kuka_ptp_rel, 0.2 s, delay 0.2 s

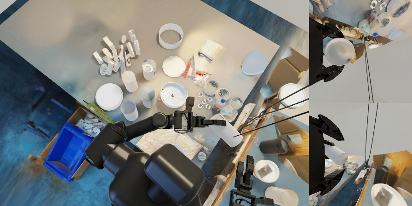R joints 51 -29 -21 -131 -115 14 2, 359 -284 267, 92 33 -21, -16 -16 -97, 105. L joints -3 17 -30 -109 100 23 21, 432 -102 248, 57 -78 -25, 5 -27 96, 83. Camera 60 57 1280, 23 18 -96, 60 -80 0

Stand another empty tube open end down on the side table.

R: PTP_REL {A1 -1.04, A2 0.83, A3 2.04, A4 -0.74, A5 -0.65, A6 -0.70, A7 -1.21}
L: PTP_REL {A1 1.32, A2 -1.32, A3 0.30, A4 0.23, A5 1.21, A6 -1.33, A7 -1.07}
L: GRIP(65.5)
